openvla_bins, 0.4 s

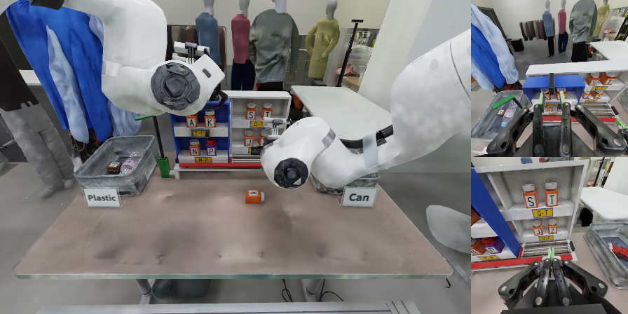R 115 -32 750, 1 -19 98, 100 4 -1, 0. L -121 -186 638, -10 -24 97, 99 -3 10, 38. Camera 561, 2 -83 -55

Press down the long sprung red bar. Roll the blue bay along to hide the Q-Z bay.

145 148 141 123 131 130 1 128 128 128 128 128 128 111
